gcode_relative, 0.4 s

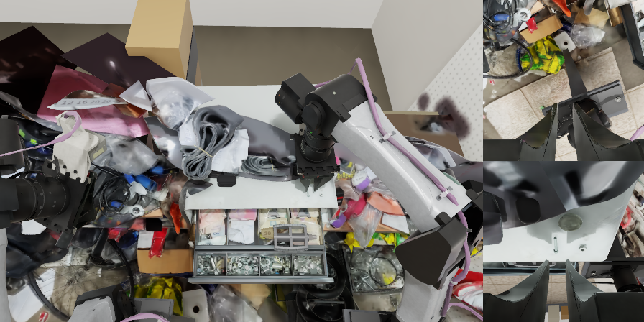R 272 -94 1339, 5 -6 -100, 8 -99 6, 15. L 160 322 1423, 43 -20 -88, -37 -93 3, 14. Camera -8 46 1953, 47 2 -88, 5 -100 1

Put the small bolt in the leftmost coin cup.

T1 G91 G1 X-6.0 Y-3.0 Z-16.4 A-0.5 B1.0 C-0.1 S16.0
T2 G91 G1 X0.0 Y0.0 Z0.0 A0.0 B0.0 C0.0 S13.4
